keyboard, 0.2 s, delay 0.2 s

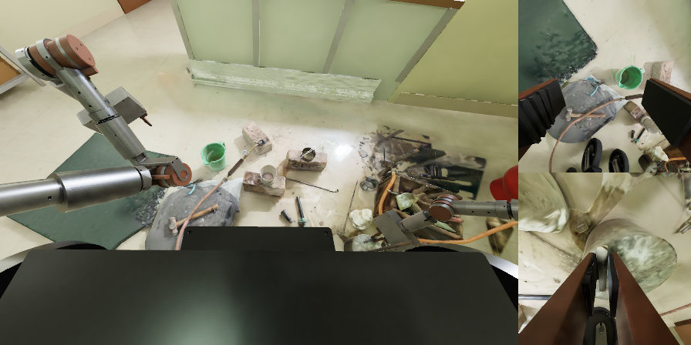R 536 813 104, -20 97 -16, 30 -9 -95, 10. L -440 465 437, 1 95 30, 78 -19 60, 72. Base. Camera 930, 0 88 48, 100 -1 0

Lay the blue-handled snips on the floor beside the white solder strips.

R> z15
